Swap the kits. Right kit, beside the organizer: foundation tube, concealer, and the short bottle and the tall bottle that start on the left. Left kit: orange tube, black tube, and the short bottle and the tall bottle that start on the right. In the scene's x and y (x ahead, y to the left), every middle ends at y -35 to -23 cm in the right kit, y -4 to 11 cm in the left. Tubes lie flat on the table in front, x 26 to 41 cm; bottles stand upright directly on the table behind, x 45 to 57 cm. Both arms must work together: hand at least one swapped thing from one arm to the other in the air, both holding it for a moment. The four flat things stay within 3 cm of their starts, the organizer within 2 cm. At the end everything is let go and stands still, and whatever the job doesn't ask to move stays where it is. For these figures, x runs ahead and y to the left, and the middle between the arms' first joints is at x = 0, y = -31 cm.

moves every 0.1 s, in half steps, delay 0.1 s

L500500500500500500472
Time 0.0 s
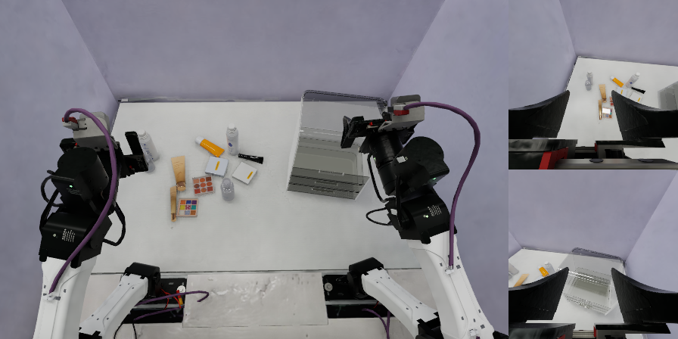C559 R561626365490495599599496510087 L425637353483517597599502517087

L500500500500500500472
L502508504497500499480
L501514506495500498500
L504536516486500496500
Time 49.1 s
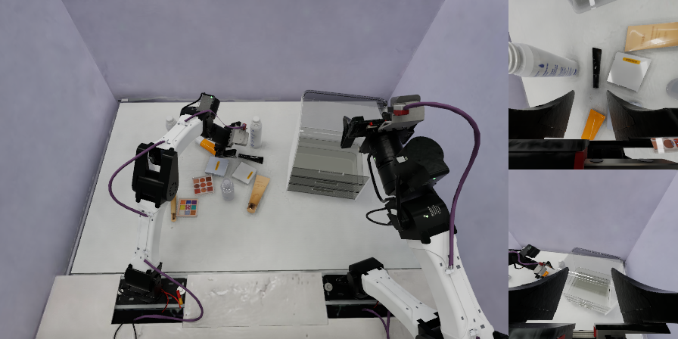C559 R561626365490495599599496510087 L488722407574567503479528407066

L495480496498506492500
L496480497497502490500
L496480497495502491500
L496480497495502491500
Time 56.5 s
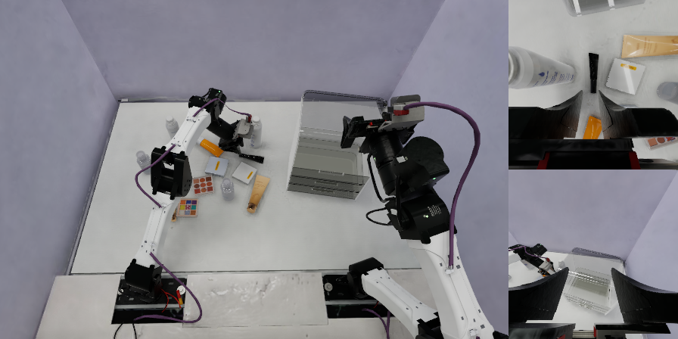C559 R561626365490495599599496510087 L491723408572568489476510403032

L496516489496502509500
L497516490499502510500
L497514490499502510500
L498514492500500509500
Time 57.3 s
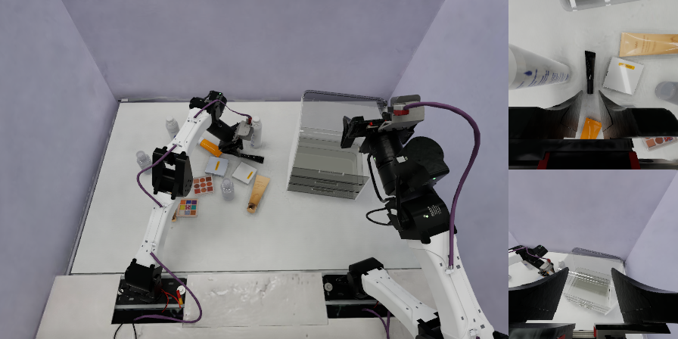C559 R561626365490495599599496510087 L491726406572569486476506403032

L501498502506502506500
L499510494502502508500
L498512492500502509500
L498512492500500509500
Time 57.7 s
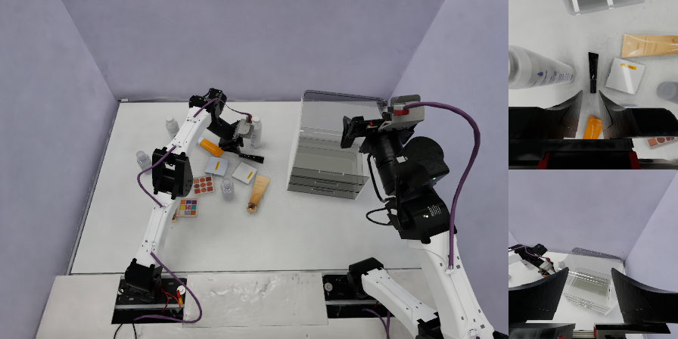C559 R561626365490495599599496510087 L491724407572568488476508403032

L499508494500500509500
L499508494502502508500
L500502496502502508500
L501502497504502507500
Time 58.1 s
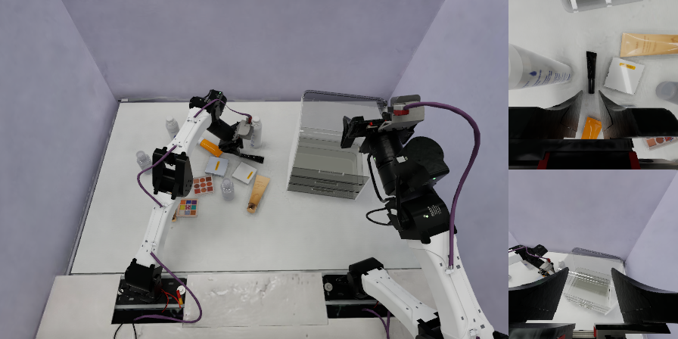C559 R561626365490495599599496510087 L491725407572568487476507403032

L501502497504502507500
L502502499504502507500
L502508499504502507500
L504512500504502507500
L507522501504502507500
L511532499504502507500
L512538498502500508500
L511542496502500508500
L512526498504500507500
L513518499506500506500
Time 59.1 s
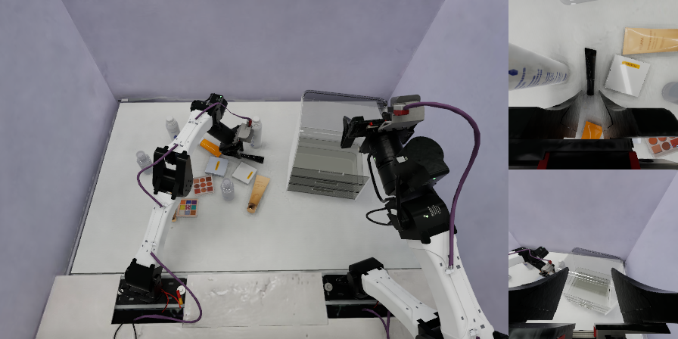C559 R561626365490495599599496510087 L491730407571569486476506403032

L511506499506500506500
L508502498504500507500
L507500496504500507500
L507498496504500507500
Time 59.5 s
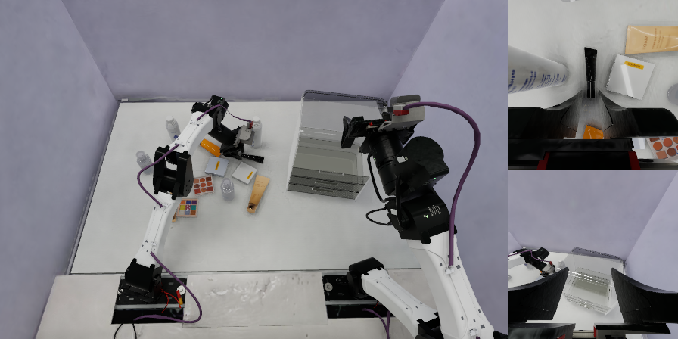C559 R561626365490495599599496510087 L491732407572568486475507403032

L507500496504500507500
L507500496504500507500
L507500496502500508500
L506500494502500508500
L506500494502500508500
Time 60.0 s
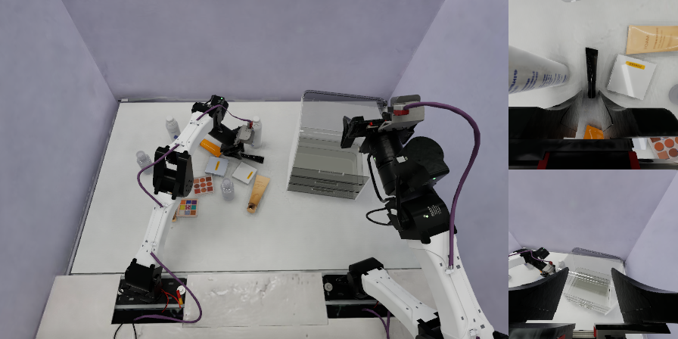C559 R561626365490495599599496510087 L492732407572568487475507403032

L506498494502500508500
L506500494502500508500
L506500494502500508500
L506500494502500508500
L506500494502500508500
L506500494502500508500
L506500494502500508500
L506500494502500508500
L506498494502500508500
L506500494501500506500
L502500495
hold
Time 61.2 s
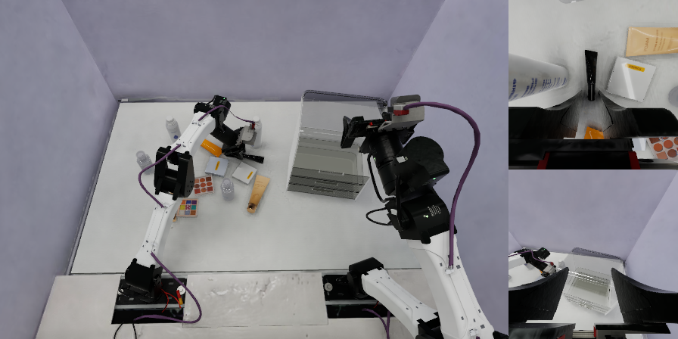C559 R561626365490495599599496510087 L493732407570570487475508404032

L495500498
L495500498
L495500498
L495500498
L495500498499498503468
L495500498499498503468
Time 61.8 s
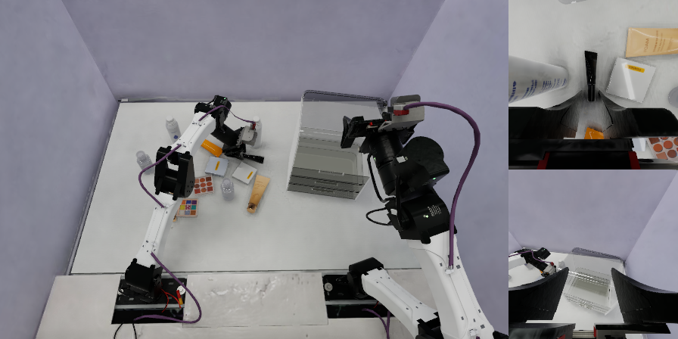C559 R561626365490495599599496510087 L493732407570570487475508404026

L495498498501498502480
L496498497501498502486
L496498497501498502486
L497498499499498503486
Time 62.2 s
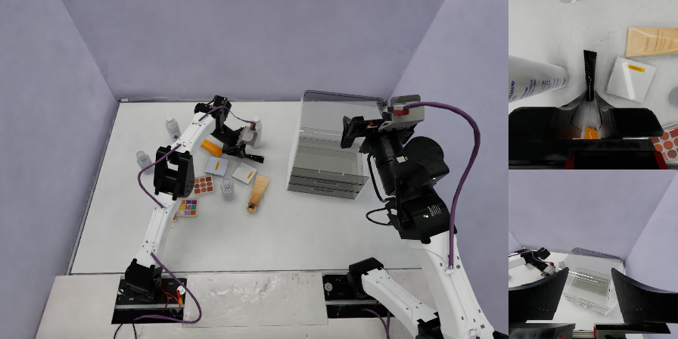C559 R561626365490495599599496510087 L493732407570570487475508404015

L495498498
L495498498
L496498500
L496498500
L496498500
L496498502
L496498502
L496498502
L496498502
L496498502
L496498502
L496496502
L496498502
L496498502
L496498502
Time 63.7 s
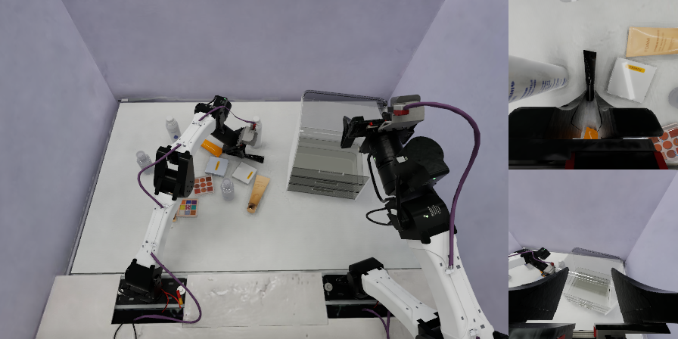C559 R561626365490495599599496510087 L493732407570571488475508403015

L496496502
L496498502
L496498502
L496496502
L496496502
L496496502
L496498502
L498496501
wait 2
L499486503502500499490
L500474504505500497490
L500460504507500496490
L502448504506500494490
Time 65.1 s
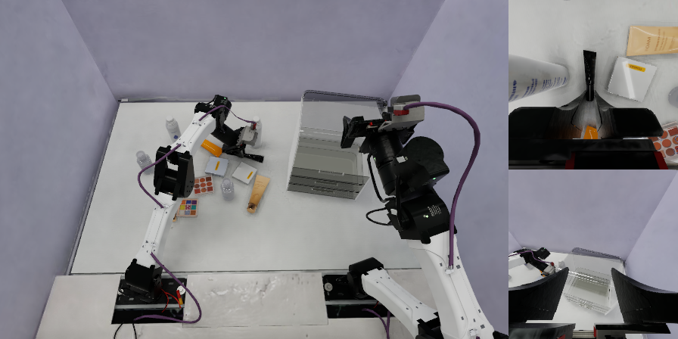C559 R561626365490495599599496510087 L493732407569572488475508403015

L499428503506496494490
L493408504506492494490
L480394504505478493490
L467384507507466492490
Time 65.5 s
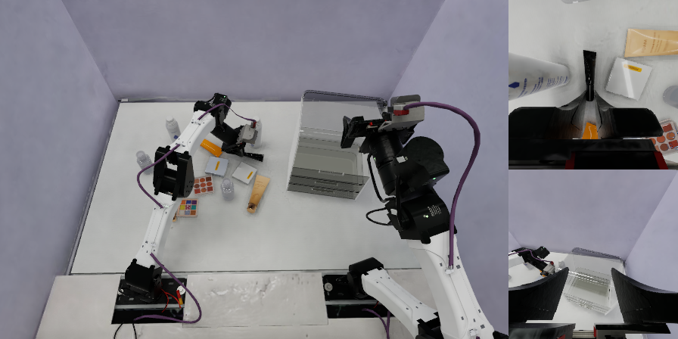C559 R561626365490495599599496510087 L492730407569572489476507403015

L444384506507446492490
L424388519510430492490
L402404525511416491490
L393418529511408491490
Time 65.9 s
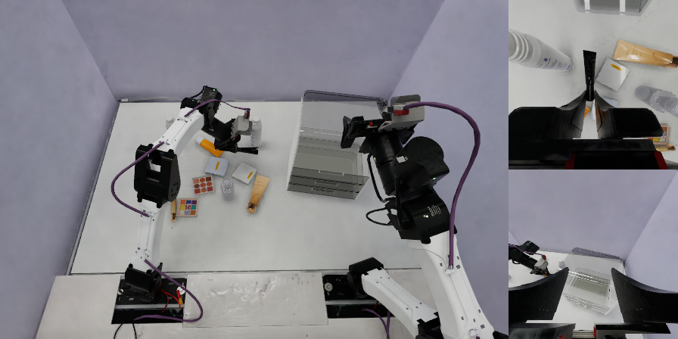C559 R561626365490495599599496510087 L485714402569572504500505400015

L384442518511404491490
L382456510511402491490
L375476498512404493490
L373484493512404493490
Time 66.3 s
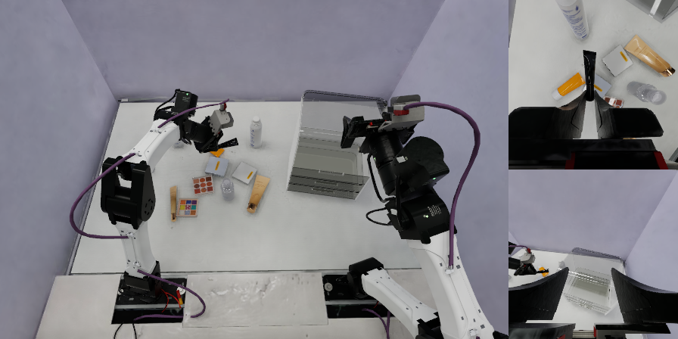C559 R561626365490495599599496510087 L469707398560573532543505410015

L370498483513406495490
L367508475513406495490
L370522462514408497490
L370530455515410498490
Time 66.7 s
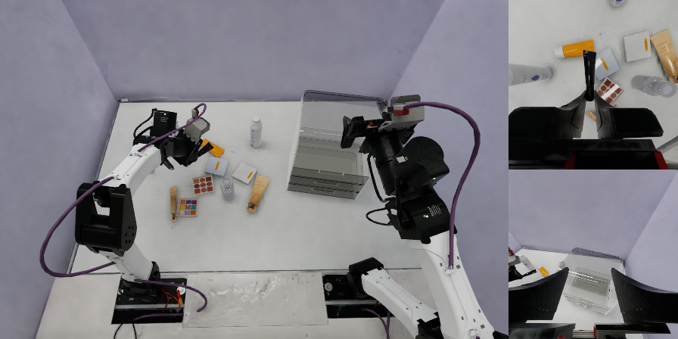C559 R561626365490495599599496510087 L452710390539575554577505436015

L376540450517416498490
L380546448518420499490
L392546453518430499490
L403544457516438500490
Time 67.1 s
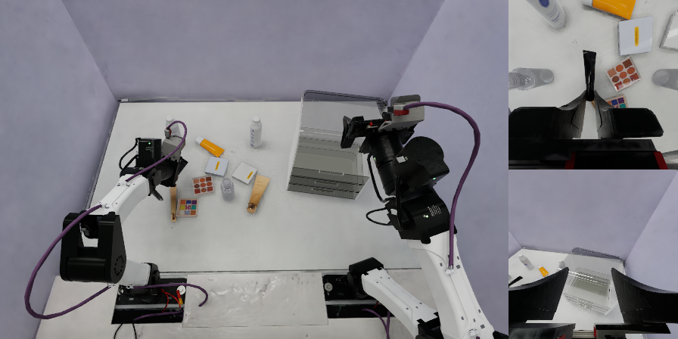C559 R561626365490495599599496510087 L435719377515576564595506471015

L422538475516450500490
L436534483517458502490
L453528498517470502490
L466522505517480502490
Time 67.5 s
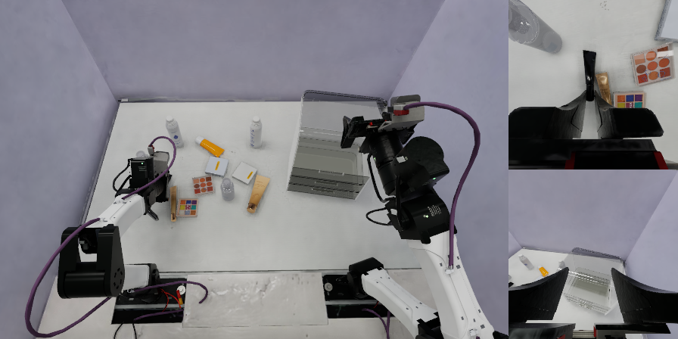C559 R561626365490495599599496510087 L426728369499576565600507493015

L475512516517486502490
L481508520517490502490
L483508519514492501490
L484512513510494501490
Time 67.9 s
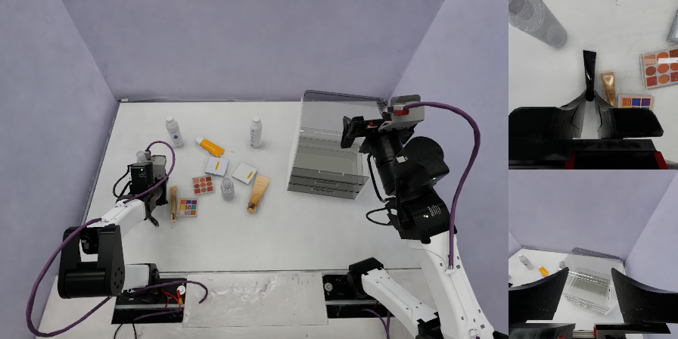C559 R561626365490495599599496510087 L424730369496574567600507498015

L485512510507494501490
L486508508507494501490
L485508506507494501490
L485506506507496501490
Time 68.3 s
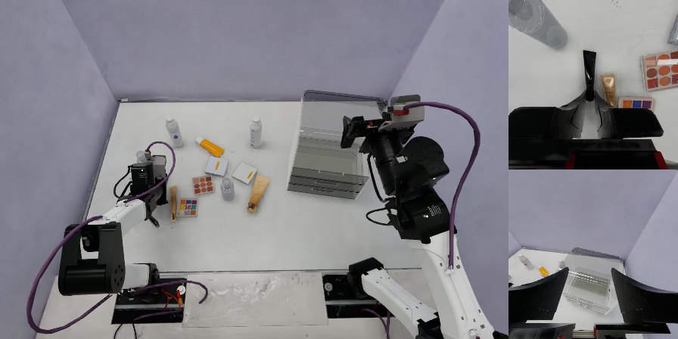C559 R561626365490495599599496510087 L424731370496573568600507499015

L485506506507496501490
L487506505505496502490
L487506505505496502490
L489506506505496502490
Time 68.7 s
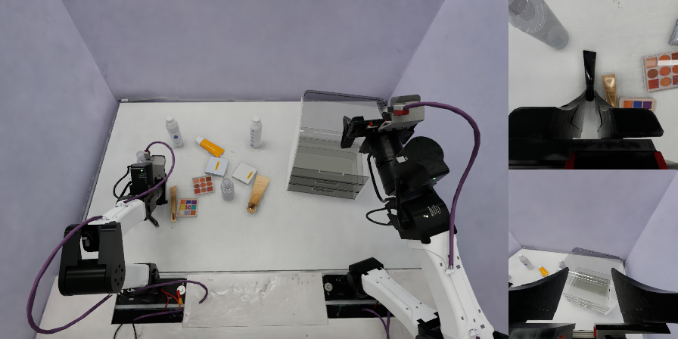C559 R561626365490495599599496510087 L423731370495573568600507499015

L489506506507496501490
L489506506507496501490
L489506506505496502490
L489506506505496502490
L489506504505496502490
L489506504505496502490
L489506504505496502490
L489506506505496502490
L489506506505496502490
L489506506505496502490
L489506506505498502490
L489506506505498502490
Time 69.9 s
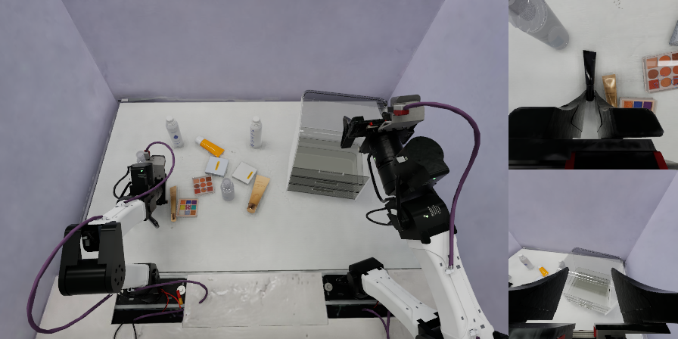C559 R561626365490495599599496510087 L423731370495573568600507500015

L490506503
L490506503
L490504503
L491504505
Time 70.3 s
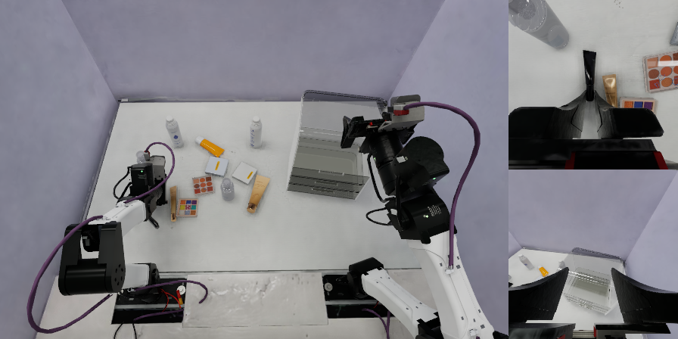C559 R561626365490495599599496510087 L423731370495573569600507500015

L489502506505498502490
L489502506505498502490
L489502506505498502516
L492502507505498502516
L492502507505498502515
L493504504
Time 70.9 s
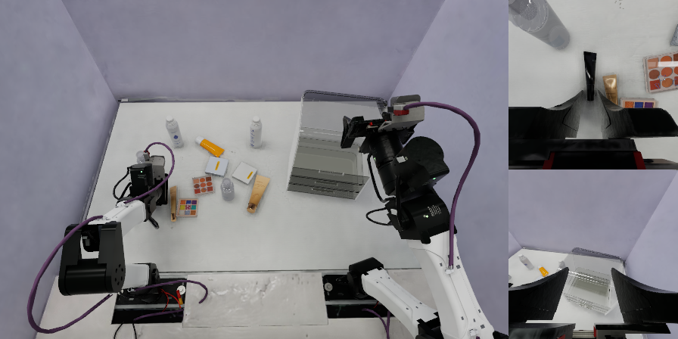C559 R561626365490495599599496510087 L423731370495572569600507500029

L492504502
L494506501
L494506501
L494506501
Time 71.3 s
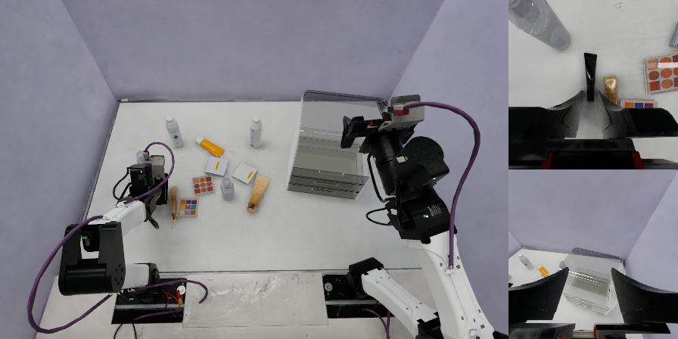C559 R561626365490495599599496510087 L423731370495571570600507500030

L493506499
L494498501503498501500
L493492504505498502500
L496482505507498501500
L495472503508498502500
L496460497510498501500
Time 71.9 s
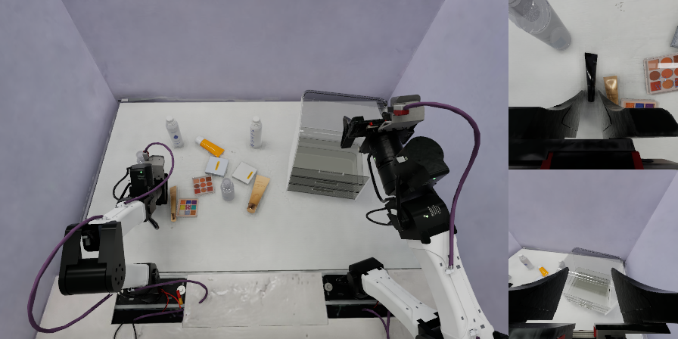C559 R561626365490495599599496510087 L422731370494571570600507501030

L495452491507498501500
L488446495506496499500
L480444502505492497500
L466436530511488496500
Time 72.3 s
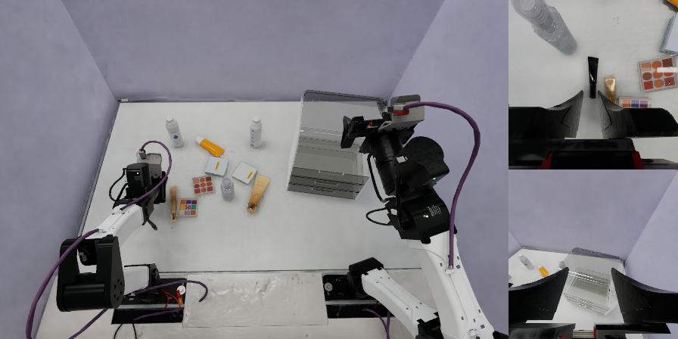C559 R561626365490495599599496510087 L422725370493568573600508502030

L458424557521484493500
L456420573526482493500
L457426579526482490500
L465436574525486491500
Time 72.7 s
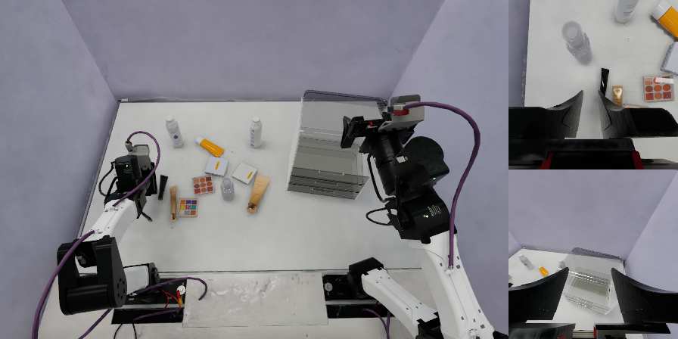C559 R561626365490495599599496510087 L414717375487563576599506512030

L471438568525488491500
L482444554524494494500
L488450545520496496500
L494458535517500498500
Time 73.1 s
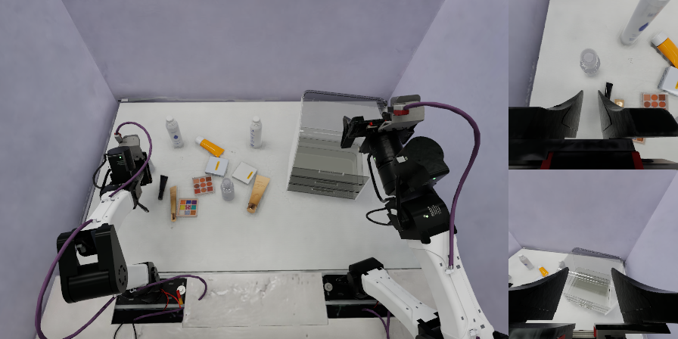C559 R561626365490495599599496510087 L410713382483559579598502519030

L499462530514500497500
L499466528512502498500
L498466526512502498500
L498466526512502498500
